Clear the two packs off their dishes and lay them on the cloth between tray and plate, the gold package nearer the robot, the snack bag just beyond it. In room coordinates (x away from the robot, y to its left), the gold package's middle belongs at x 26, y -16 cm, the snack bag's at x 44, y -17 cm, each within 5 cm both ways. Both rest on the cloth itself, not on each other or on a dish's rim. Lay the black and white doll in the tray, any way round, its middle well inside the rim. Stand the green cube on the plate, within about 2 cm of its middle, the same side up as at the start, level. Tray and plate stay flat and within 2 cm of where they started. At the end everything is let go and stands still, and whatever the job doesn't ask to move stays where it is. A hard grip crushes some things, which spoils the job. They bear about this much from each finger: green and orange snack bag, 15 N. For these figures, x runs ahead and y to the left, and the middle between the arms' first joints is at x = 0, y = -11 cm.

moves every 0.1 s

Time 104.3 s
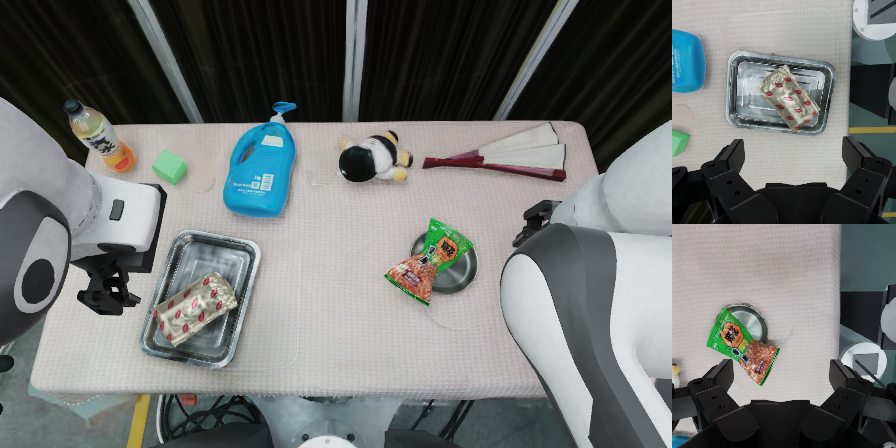C568 R567639285498600499493499400085e561554168 L439641289501600498497498400085e436554173

R497508504501494500500 L499510500499496503500
R495516508503488501500 L498521500497492506500
R491527513504481502500 L497535499496487511500
R489536514504477502500 L495548499494484515500
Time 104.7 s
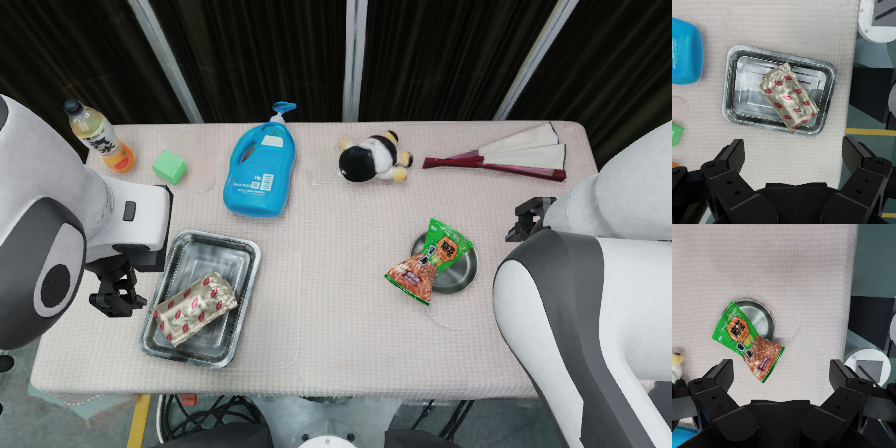C568 R566640287498600503500503400085e561553168 L440643289498600497503497400085e437553173

R489542515504476503500 L493556500492482517500
R489544515504475503500 L492559501491482517500
R489544516504475503500 L492559502491482516500
R489543516504474502500 L492558503491482516500
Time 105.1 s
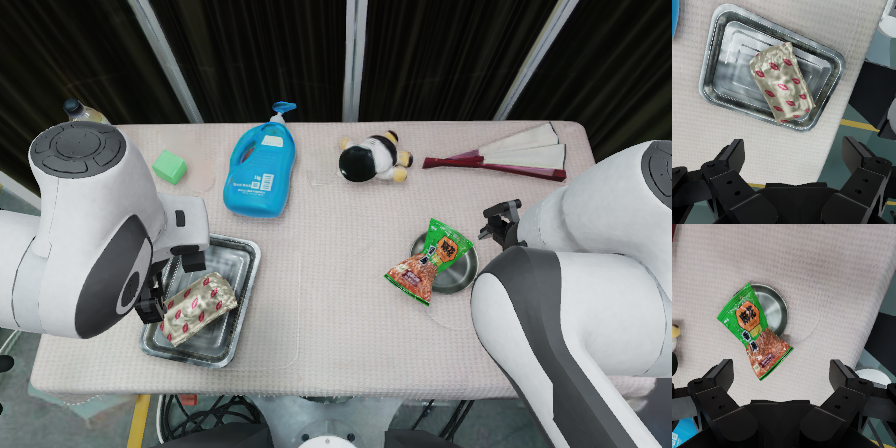C568 R563651293495599509527510404085e565551174 L439659287482598489525493403085e442549185

R488542516504474502500 L492557503491481516500
R488542516504474502500 L493556503492481516500
R488542515504475503500 L494555504492481515500
R488542515504475503500 L496555506492482515500
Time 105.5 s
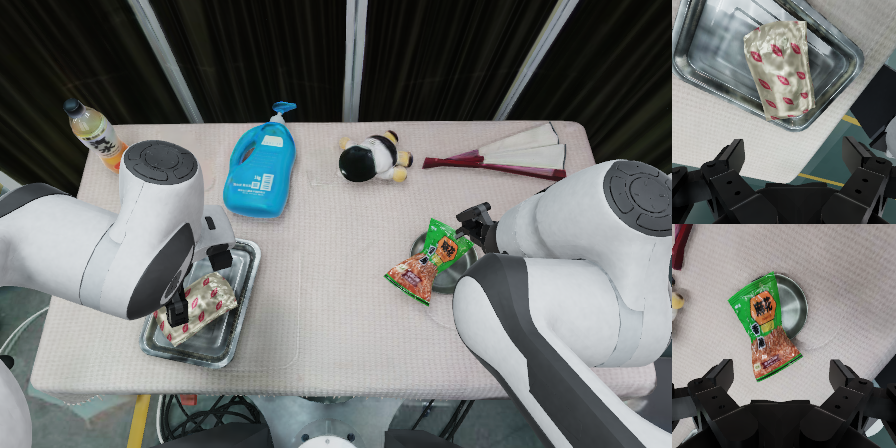C568 R559661298491599513551516415085e568548183 L437674286470593478545494411085e444546203

R487542515503475503500 L497556507493486511500
R487542516503475503500 L499558508494489508500
R491533511502483502500 L499544507495494504500
R492533512502483502500 L499536506496496502500
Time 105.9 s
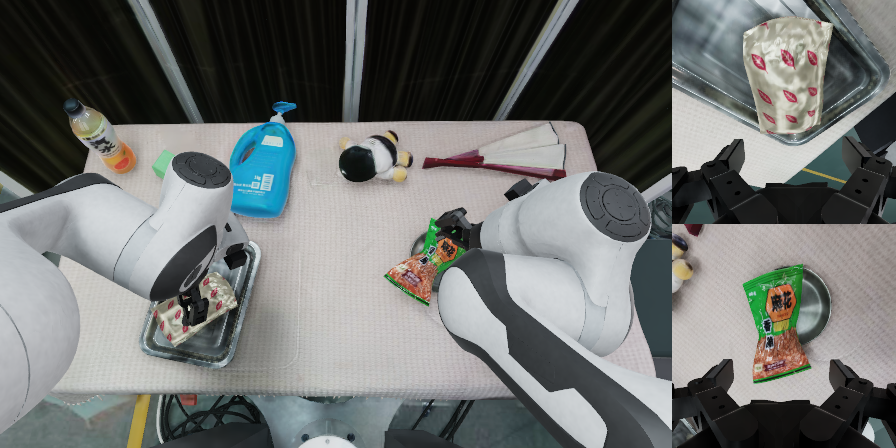C568 R556671302486598515568520429085e570546194 L436687287465589470555494417085e442547221

R492533513503482502500 L499529506498499501500
R493526511503485502500 L499520505
R495528510501489501500 L499514504
R497527509500493500500 L498509503
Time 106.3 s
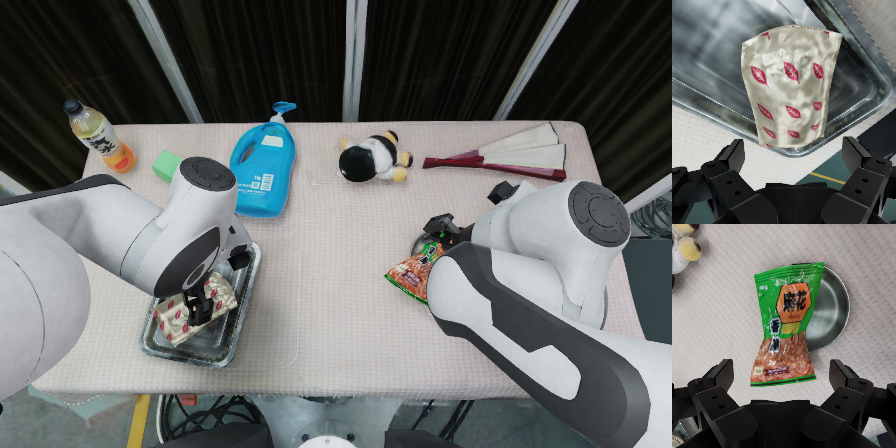C568 R554677304482597516576524440085e570546203 L437692287466589469556493417085e441548228

R498526510500495500500 L498507503
R499524510500496500500 L498506503
R500521508500497499500 L498506503
R501519507 L499506503
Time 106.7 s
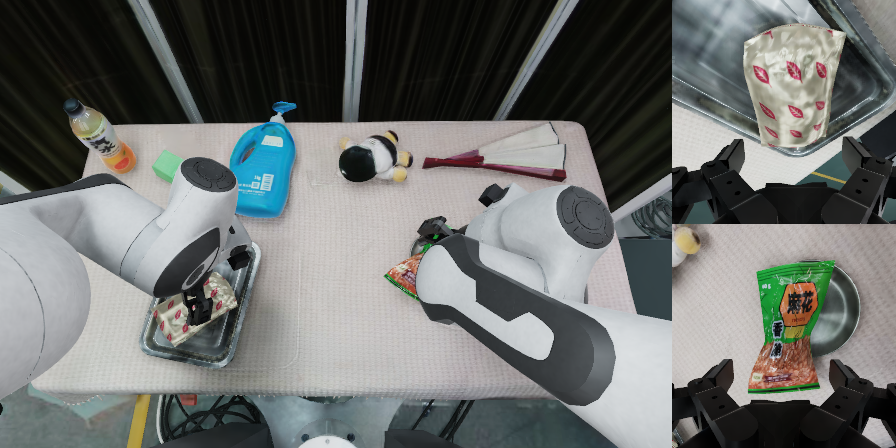C568 R552682305481597516578525442085e568546209 L436692288465588470555494417085e441548228

R502517506 L500506502
R502516505 L501505501
R502516505 L501503501
R502517505
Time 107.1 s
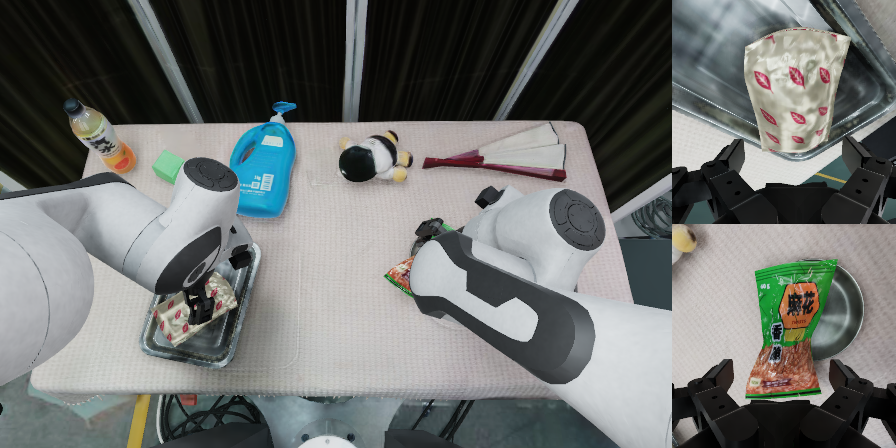C568 R552685306481597516578525442085e566546213 L436694288465588469556493417085e440549231

R503515504
R503512504 L499497500
R503509504 L499497499
R503507504 L499498499
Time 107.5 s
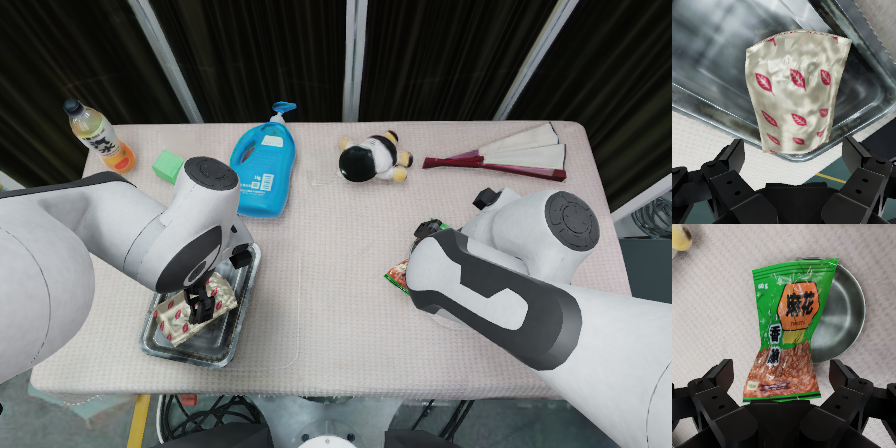C568 R552687306481597516578525442085e565547215 L436694288465588469556493417085e440549231

R503507504 L499498499
R503507503 L499498499
R503507503 L499498499
R502505502 L499498499
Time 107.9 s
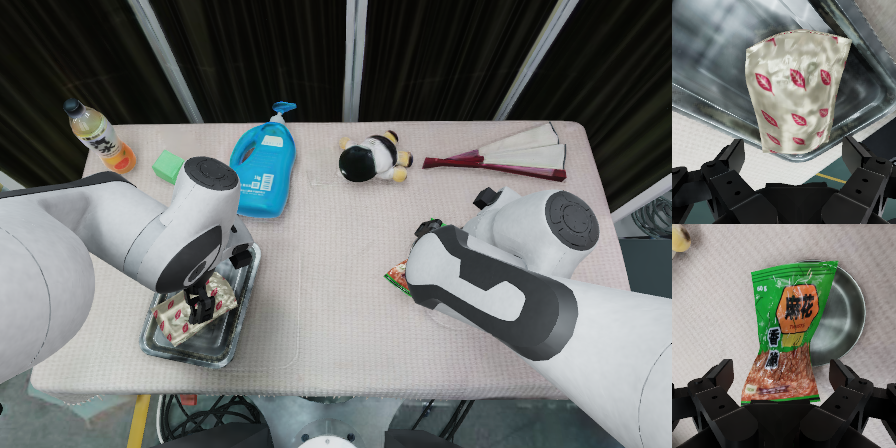C568 R553688306481597516578524443085e565547216 L436694288465588469556493417085e440549231

R501503502 L499498499
L499498499
L499498499
L499498499
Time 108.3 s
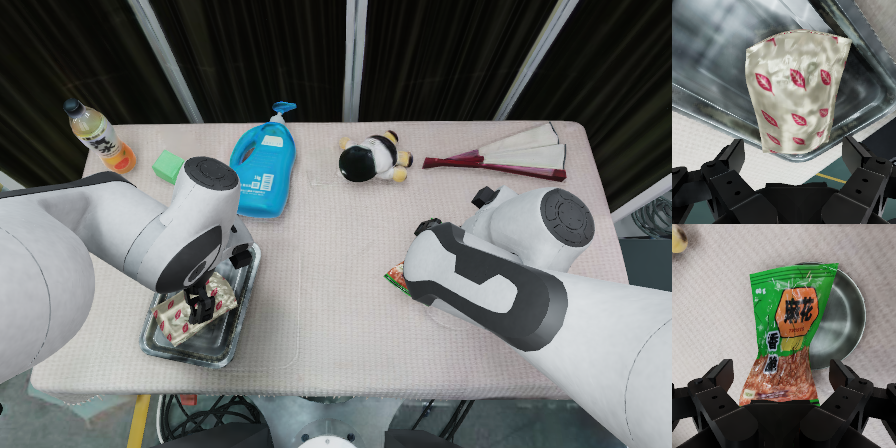C568 R553689307482597515579523443085e564547218 L436694288465588469556493417085e440549231

R499498499 L499498499
R499498499 L499498498
R499498499 L499498498
R499498499 L499498498
R499498499 L499498498
R499498499 L499498498
R499498499 L499499498
R499498498 L500500498
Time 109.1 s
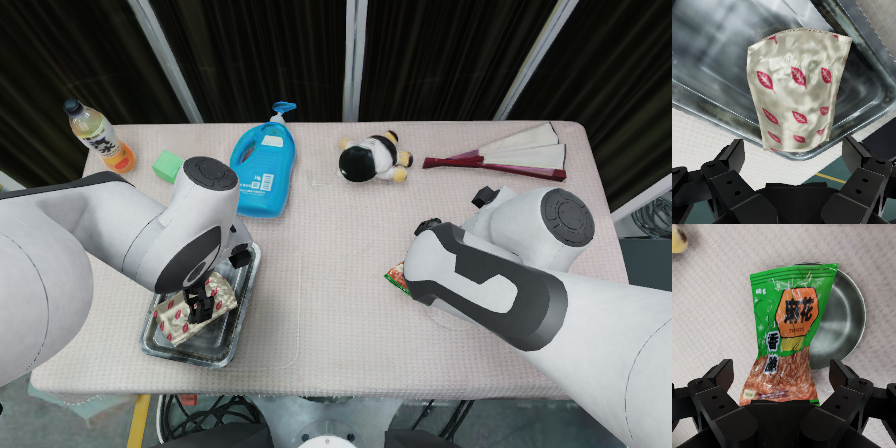C568 R553689307482597515579523443085e564547218 L436694288465588469556493417085e440549230

R499498498 L500500498
R499498498
R499498498
R499498498
R499499498
R499499498
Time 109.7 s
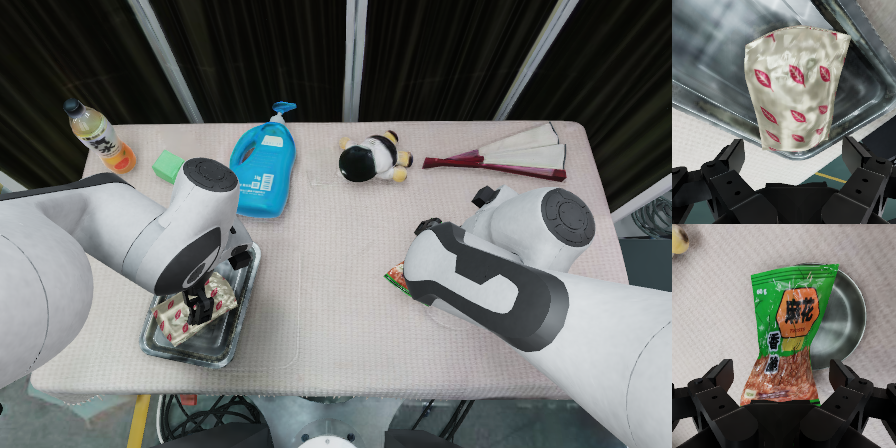C568 R553688307482597515579524443085e564547218 L436694288465588469556493417085e440549230

R500500498
R500500498
R500500497
R500501497
R500501498
hold
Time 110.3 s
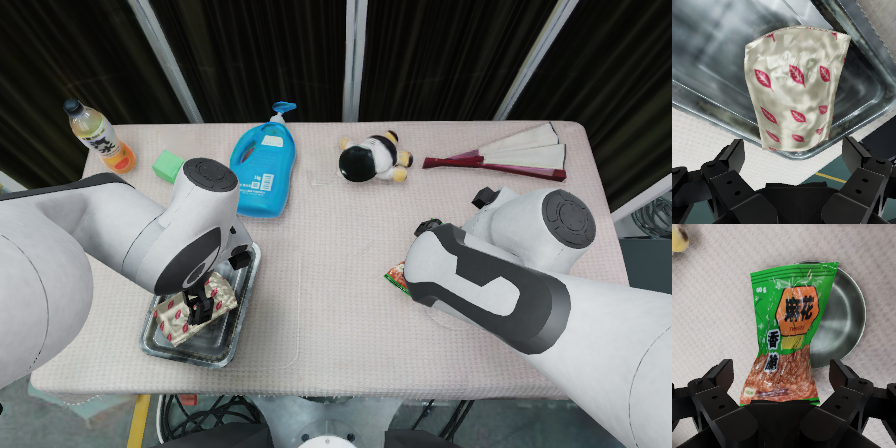C568 R553688307482597515579524443085e564547217 L436694288465588469556493417085e440549230

hold
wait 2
R499506501 L500506500
R499513502500499500500 L500513500
R498520503 L500520500
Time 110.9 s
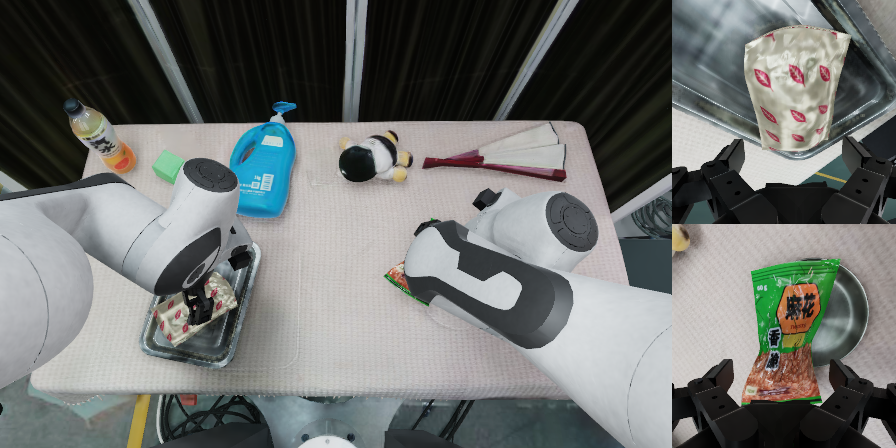C568 R552689306479596516578526443085e564547218 L436694288464588469555493417085e440549230

R498526504499498497500 L501526500
R500531506498499496500 L502529500
R501534509498499495500 L503531501
R500535513499499495500 L503530501
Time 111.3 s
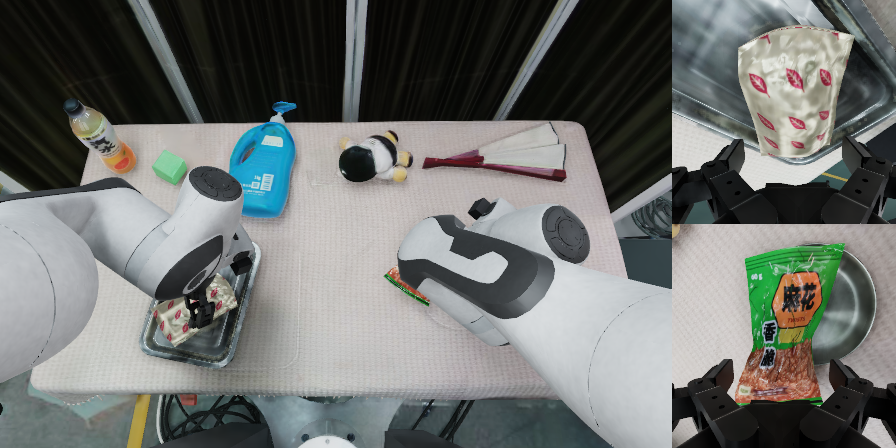C568 R551694305477596516577528443085e560548222 L436697287463588470554494416085e440550233

R500535516499499495500 L502528502
R500534515499499495500 L502526503
R501532514498499495500 L501525504
R503527513498499495500 L501522504
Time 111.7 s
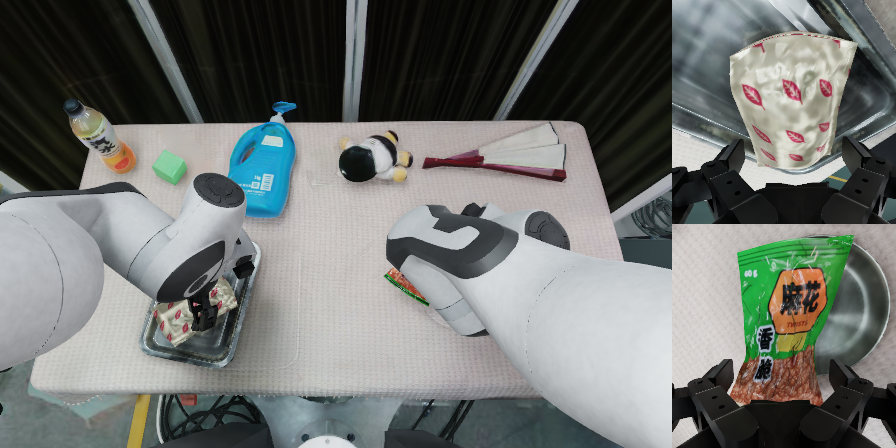C568 R550700305479596515578526443085e555550229 L436701286463588469554494416085e439551236

R504524513499499496500 L501519505
R505521512499499497500 L501517505
R504521511500499497500 L501515506
R504518511499499497500 L501515506
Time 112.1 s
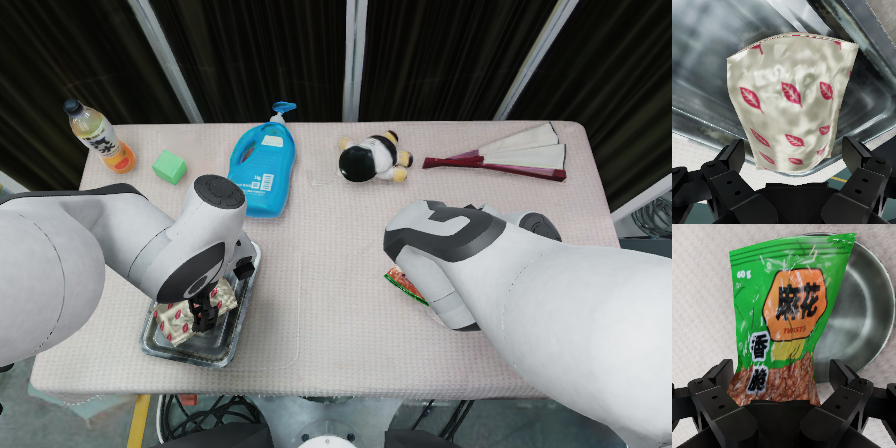C568 R550703306479597515578526443085e553552233 L436701286463588469554493416085e439551237

R503516510499499497500 L501515506
R503514510499499497500 L503514503
R503513510499499497500 L504511499
R503512510 L506507496
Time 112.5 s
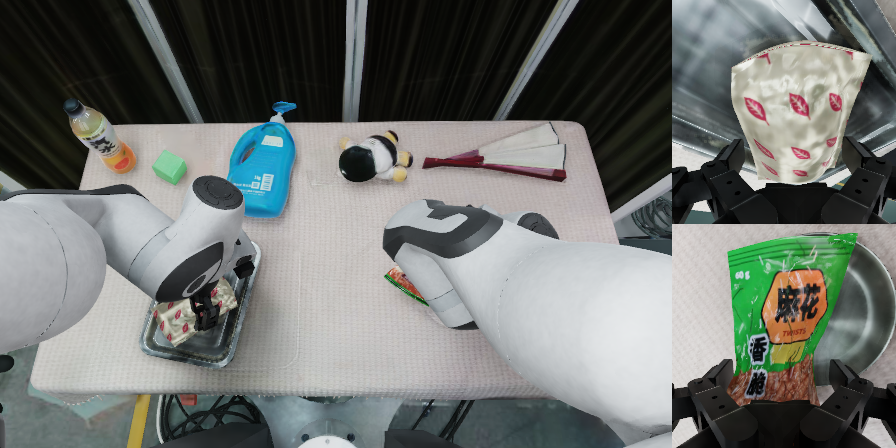C568 R550704306480597515578525443085e552552234 L436704287465588469556494417085e438552240

R503512510 L506503495
R503512508 L505501497
R503511504 L504500497
R503509501 L503500497
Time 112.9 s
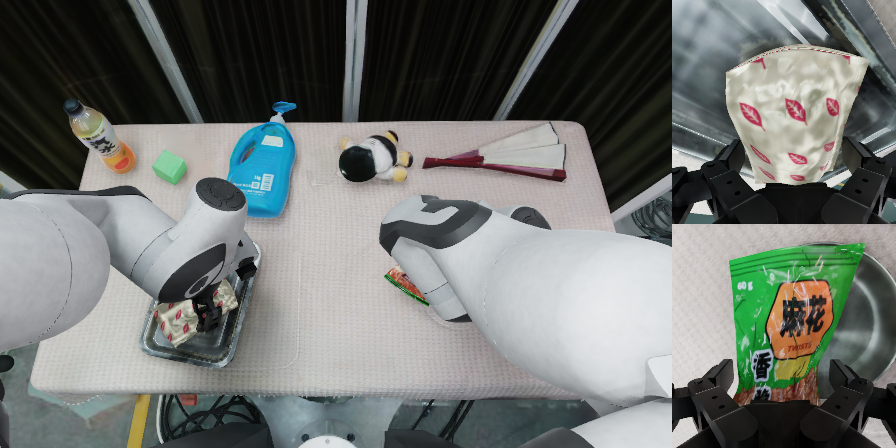C568 R550705309481597515579524444085e550554237 L437705286465588469556493417085e438553241

R502505499 L503500497
L502500497
R499496499 L502500497
R499495500 L502500497
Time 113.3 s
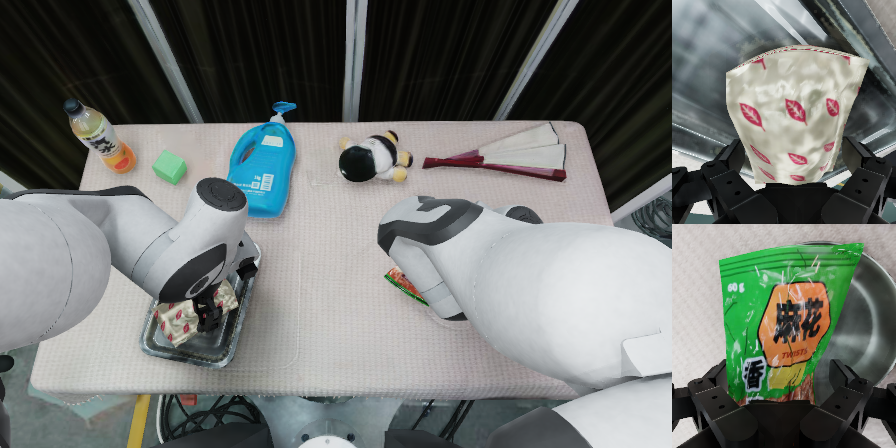C568 R551708309483598514580522444085e549555239 L437705286465588469556493417085e438553241

R498495500 L502500497
R498495499 L501500497
R499495499 L500500497
R499495499 L500500498
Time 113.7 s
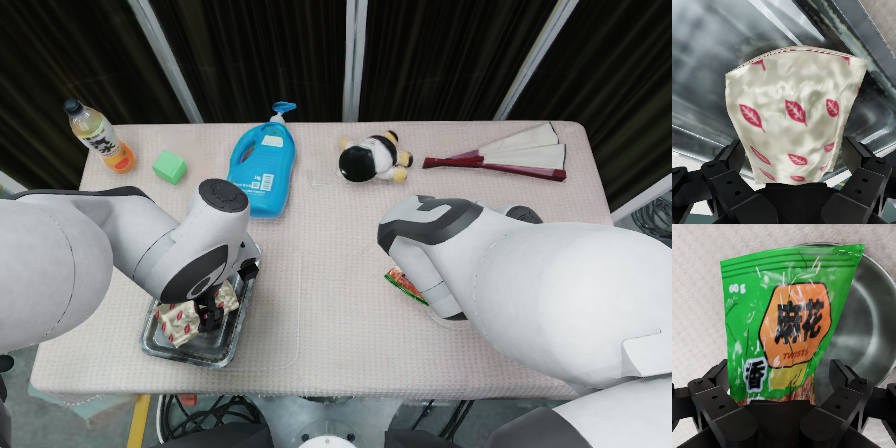C568 R551708309483598514580522444085e549555239 L438705286464588469555493417085e438553241

R499495499
R499496498
R499497497
R500499496
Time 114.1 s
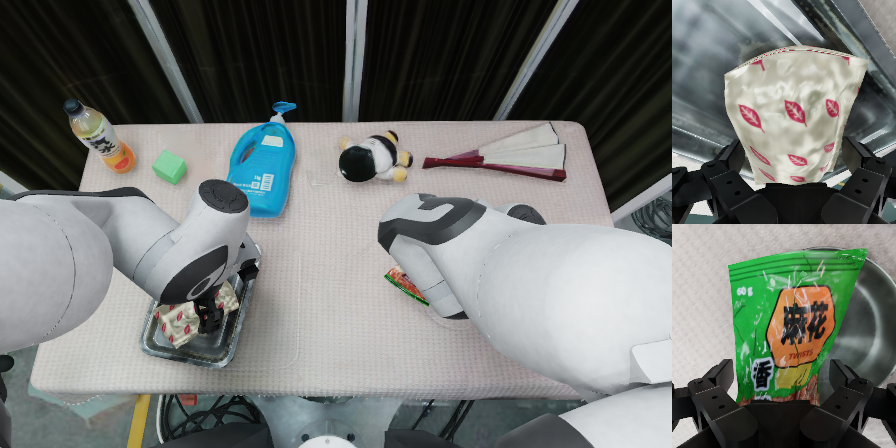C568 R551706310482597515579523444085e550555238 L438705286464588469555493417085e438553241

R500500495
R500501495
R500501496
R500500498
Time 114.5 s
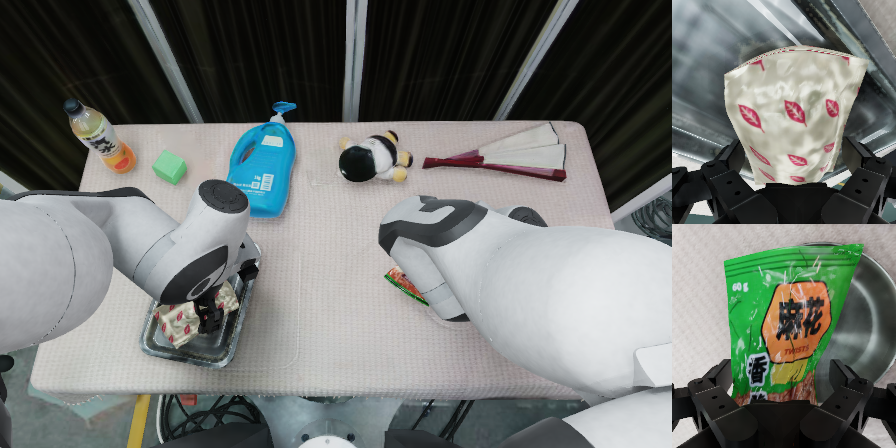C568 R551707308482597514579523444085e550555238 L438705286464588469555493417085e438553241

hold
hold
hold
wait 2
R500501500500500500470 L500501500
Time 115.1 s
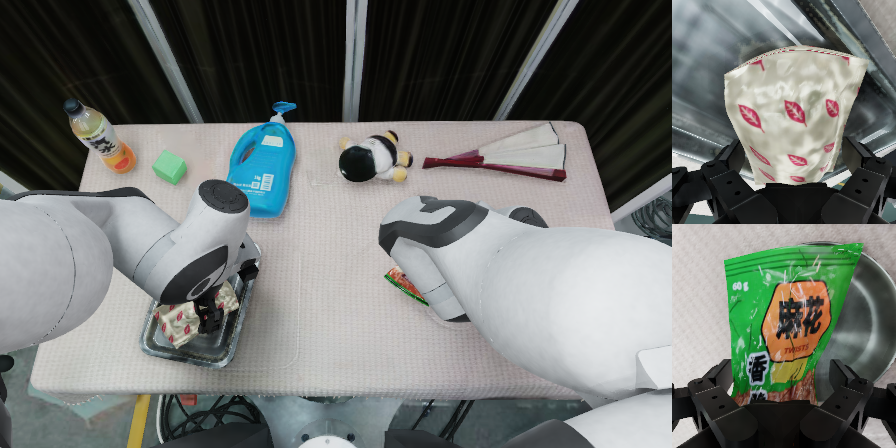C568 R551706308482597514579523444085e550555238 L438705286464588469555493417085e438553241

R500501500500500500470 L500504500
R500500500500500500471 L500507499
R500501500500500500487 L500509499
L500511499
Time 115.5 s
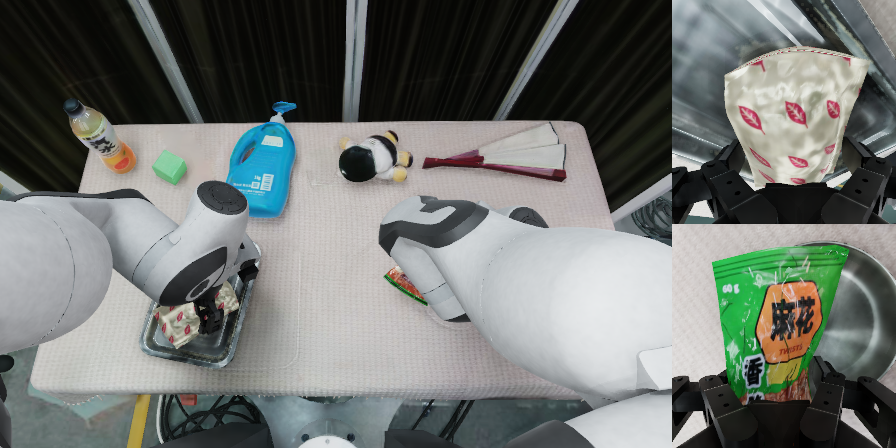C568 R551706309482597515579523444055e550554238 L438706285465589469556493417085e438553241

L500513499
L500512500
L500511500
R500497500 L500511500
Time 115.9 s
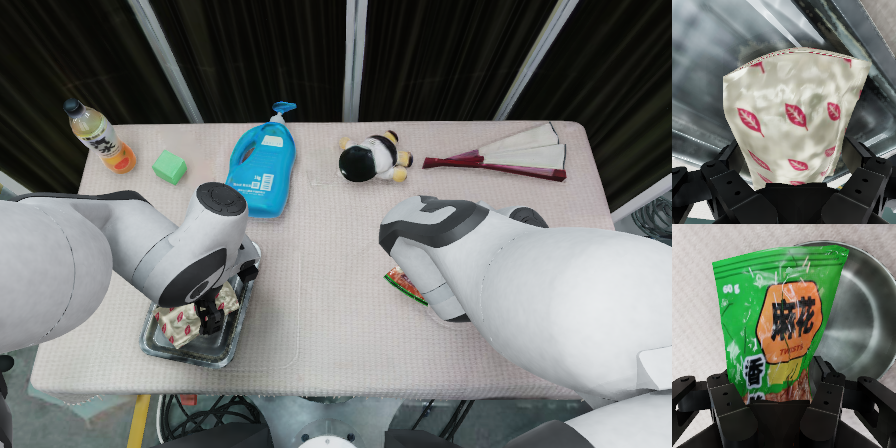C568 R551706308482597515579523443055e550554238 L438706285466589469557493418085e438553241

R500494500 L500510501
R500489500 L500510501
R500485500 L500509501
R500474500 L500507501498501500484
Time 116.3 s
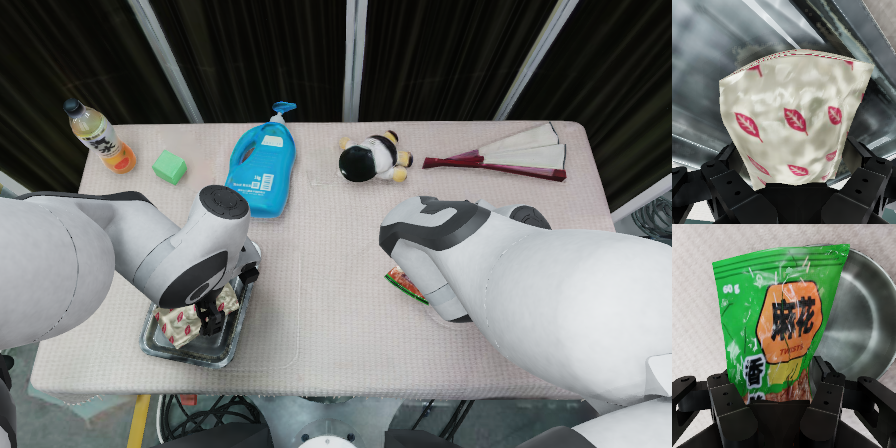C568 R551705309482597515580523444055e551554236 L438708285465588470556494417084e438553242

R499465499 L500505501498500500484
R498462498 L500503501499500500486
R496462496 L499502501499500500493
R496473495 L499495501499500500493
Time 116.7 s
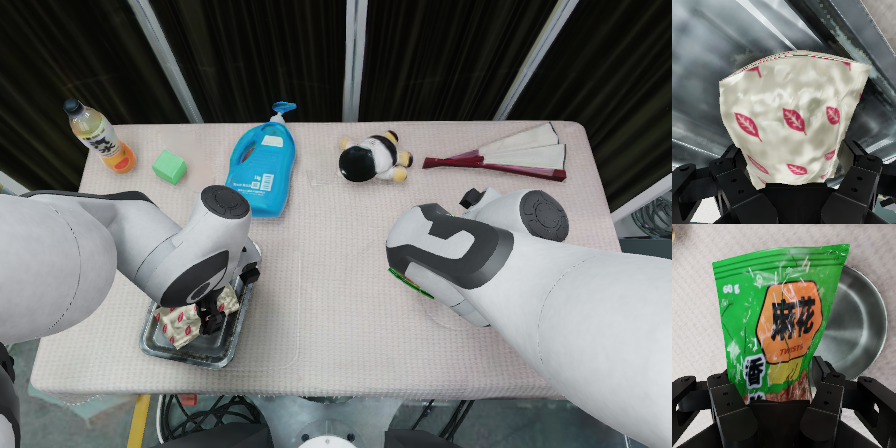C568 R551696310482597515580523444055e556550228 L438708285465588469555493417076e438554243

R497483494 L499488501499500500493
R498492495 L499480501
R499498497 L499473501
L499468501
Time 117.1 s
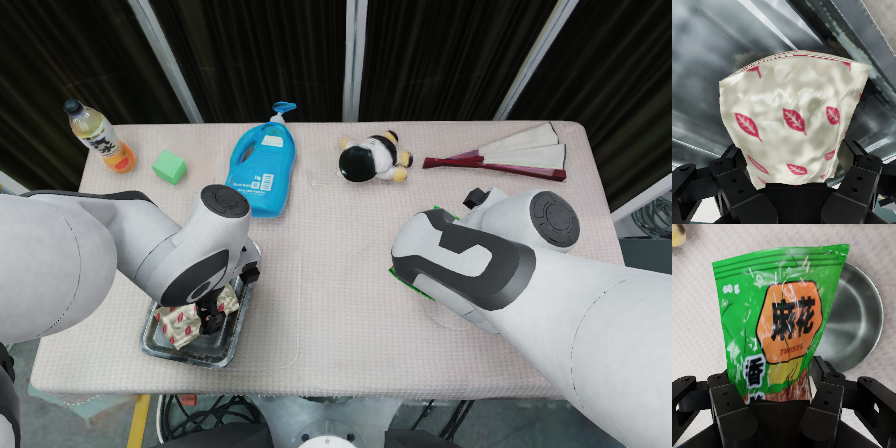C568 R551693309481597515579525444055e559549224 L438708285465588469556493417076e438554243

L499465501
L500465501
L500465501
L501466499
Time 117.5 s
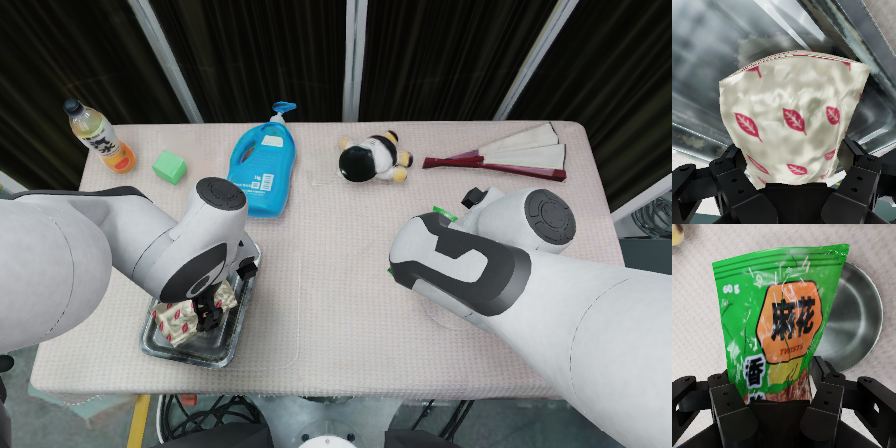C568 R551693308482597514579523444055e559549224 L437704286465588468557493418076e439552240

L501467498
L502468497
L502468497
L502471496
